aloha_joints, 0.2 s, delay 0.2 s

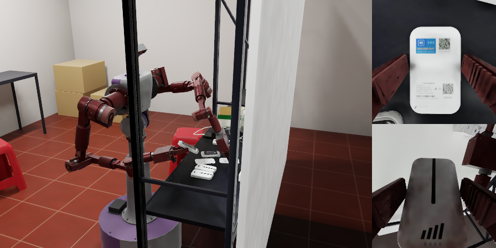R joints 73 -96 -72 -118 101 37 74, 444 -303 152, 92 32 24, -27 94 -22, 63. L joints -14 111 31 -55 -99 68 -89, 614 -61 17, 39 11 -91, 25 -97 -1, 62. Camera 938 -1681 816, -32 88 -34, 94 34 0
[-0.252, 1.939, 0.549, -0.952, -1.721, 1.193, -1.559, 0.67, 1.268, -1.670, -1.257, -2.056, 1.759, 0.653, 1.299, 0.68]

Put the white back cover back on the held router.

[-0.270, 1.936, 0.535, -0.953, -1.729, 1.207, -1.552, 0.60, 1.268, -1.670, -1.257, -2.056, 1.759, 0.653, 1.299, 0.23]
